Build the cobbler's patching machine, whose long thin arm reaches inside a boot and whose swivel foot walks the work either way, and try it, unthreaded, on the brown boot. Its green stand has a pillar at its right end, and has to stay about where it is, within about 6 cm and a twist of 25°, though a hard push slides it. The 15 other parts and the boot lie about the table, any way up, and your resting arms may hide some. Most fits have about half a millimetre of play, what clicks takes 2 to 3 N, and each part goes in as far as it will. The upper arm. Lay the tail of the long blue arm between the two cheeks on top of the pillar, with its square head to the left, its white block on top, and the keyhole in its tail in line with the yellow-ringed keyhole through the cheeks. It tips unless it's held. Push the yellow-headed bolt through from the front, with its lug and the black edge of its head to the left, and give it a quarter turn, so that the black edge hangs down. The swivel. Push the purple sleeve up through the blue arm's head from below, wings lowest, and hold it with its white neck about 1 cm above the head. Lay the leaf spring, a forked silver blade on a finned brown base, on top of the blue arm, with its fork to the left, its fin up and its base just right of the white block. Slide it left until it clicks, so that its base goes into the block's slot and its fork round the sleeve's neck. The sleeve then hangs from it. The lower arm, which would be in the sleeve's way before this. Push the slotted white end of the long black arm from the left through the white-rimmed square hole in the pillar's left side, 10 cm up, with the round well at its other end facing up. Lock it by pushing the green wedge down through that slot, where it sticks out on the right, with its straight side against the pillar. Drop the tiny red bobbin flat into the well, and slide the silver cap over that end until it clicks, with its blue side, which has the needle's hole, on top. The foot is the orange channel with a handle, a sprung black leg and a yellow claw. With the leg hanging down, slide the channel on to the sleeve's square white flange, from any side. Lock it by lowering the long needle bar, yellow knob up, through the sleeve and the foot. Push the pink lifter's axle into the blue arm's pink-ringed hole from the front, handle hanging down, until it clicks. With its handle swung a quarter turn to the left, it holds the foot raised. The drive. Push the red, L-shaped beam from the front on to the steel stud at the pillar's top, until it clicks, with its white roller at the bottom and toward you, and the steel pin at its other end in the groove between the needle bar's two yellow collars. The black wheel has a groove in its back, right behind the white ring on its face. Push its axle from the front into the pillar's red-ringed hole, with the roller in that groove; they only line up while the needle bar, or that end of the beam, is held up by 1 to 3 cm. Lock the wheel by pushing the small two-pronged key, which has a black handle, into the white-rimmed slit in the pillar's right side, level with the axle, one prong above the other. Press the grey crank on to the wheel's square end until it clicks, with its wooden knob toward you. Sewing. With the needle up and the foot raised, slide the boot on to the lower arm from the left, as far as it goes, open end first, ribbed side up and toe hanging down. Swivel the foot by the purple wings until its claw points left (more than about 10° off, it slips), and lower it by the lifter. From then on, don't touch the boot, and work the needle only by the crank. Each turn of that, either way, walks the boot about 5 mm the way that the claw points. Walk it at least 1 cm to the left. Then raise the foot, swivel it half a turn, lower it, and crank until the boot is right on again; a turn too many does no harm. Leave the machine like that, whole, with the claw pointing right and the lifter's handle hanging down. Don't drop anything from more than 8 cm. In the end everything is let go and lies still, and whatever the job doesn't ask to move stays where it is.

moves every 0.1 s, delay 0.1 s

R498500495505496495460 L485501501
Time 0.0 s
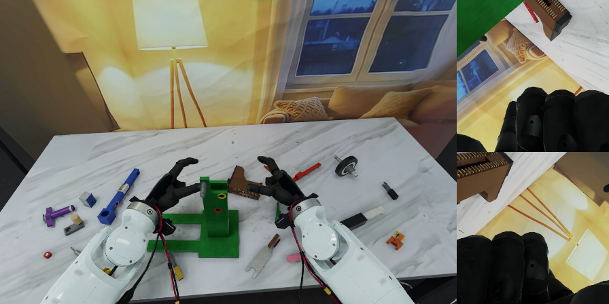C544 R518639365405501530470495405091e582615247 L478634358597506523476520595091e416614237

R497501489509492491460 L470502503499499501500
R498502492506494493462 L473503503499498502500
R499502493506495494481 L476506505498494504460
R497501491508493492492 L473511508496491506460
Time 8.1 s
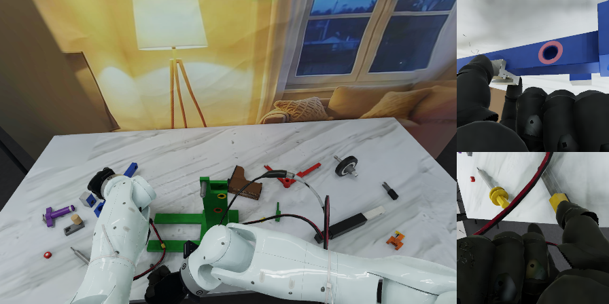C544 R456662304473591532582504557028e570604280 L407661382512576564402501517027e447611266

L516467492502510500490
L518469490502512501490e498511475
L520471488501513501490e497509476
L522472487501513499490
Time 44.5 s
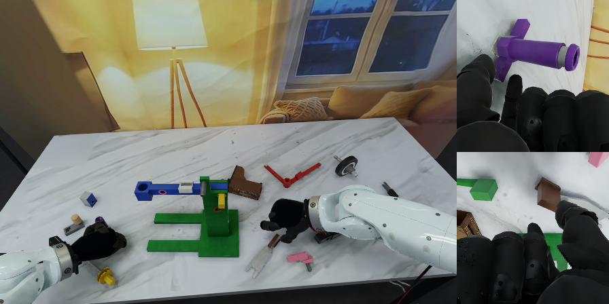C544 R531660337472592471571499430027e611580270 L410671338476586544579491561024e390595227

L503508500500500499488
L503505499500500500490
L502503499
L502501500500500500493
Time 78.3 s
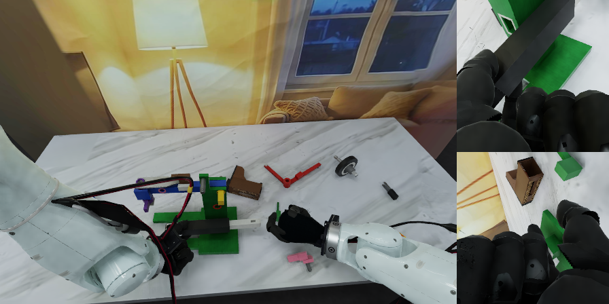C544 R534652343476585546587540472029e614589252 L469654337526510596528594482022e421539299

R503510509494496492500 L469499509504501506490e509489501
R502509513493496491500 L461499510504501508490
R501506510496498494500 L473499508503500506490
R501505510496498494500 L473499508503500505490
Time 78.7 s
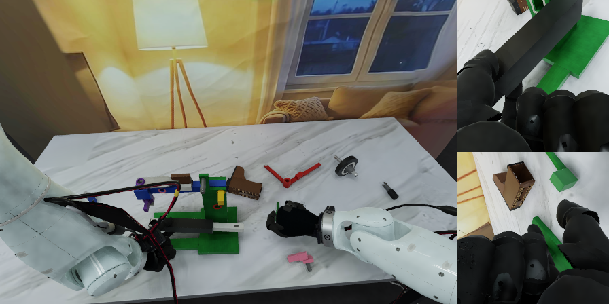C544 R534655347483590539592529474029e612589257 L458653339526508596521597486022e422536299

R503510510494496491500 L468499509504501506490e508495501
R502509514494496490500 L460499510505500508490e510495502
R502505510496498494500 L475499506503501506490
R501505509497498495500 L477500506502500505490
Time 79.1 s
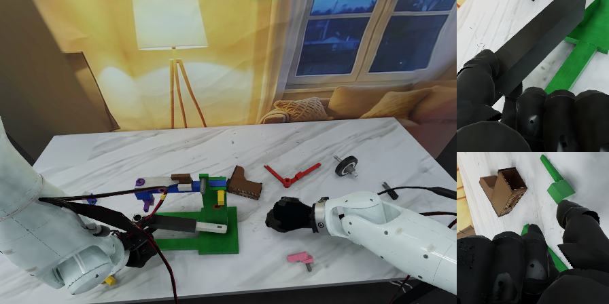C544 R535658351492595532596516478029e609590264 L445653341526506596512599490022e424535299

R502508508496497494500 L477499507503501504490
R501507508496497494500 L475499507503500505490e507500502
R502505507496498495500 L479499505502500504490e510500503
R502505506497499495500 L485500503502501504490
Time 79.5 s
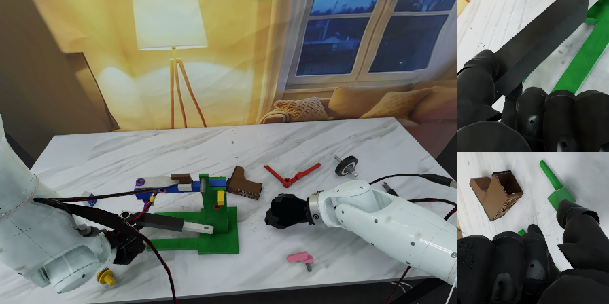C544 R535660353498596526598507481029e606590268 L437652343526505596507600493022e424534299

R501503504498499497500 L490501502
R501502501 L492501502
R502502500 L492500502501500501490
R502502499 L490500502501500502490e507501502
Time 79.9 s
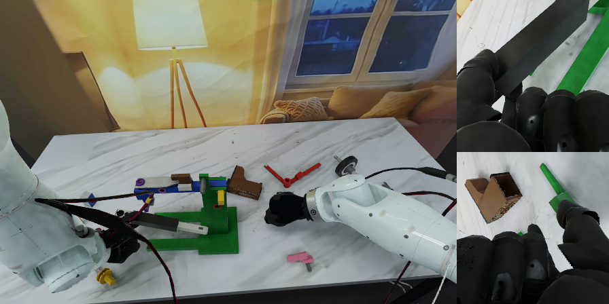C544 R535660355500597525598505482029e605590270 L434653344526504596505600495022e425535299

R502502500 L491500502e508501502
R501502500 L492501501501501502490
L491500502501501502490
L493501501
